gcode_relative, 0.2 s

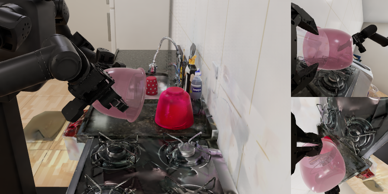R 377 -237 330, 32 70 -64, -60 67 43, 0. L 354 -52 325, 39 -92 -2, -29 -10 -95, 95. Camera 457 -1094 747, -1 91 -41, 100 1 0

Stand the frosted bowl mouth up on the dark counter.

T1 G91 G1 X-1.2 Y10.7 Z-1.1 A0.4 B-0.6 C0.0 S0.0
T2 G91 G1 X-0.9 Y10.7 Z1.3 A1.1 B-5.2 C-2.0 S94.6
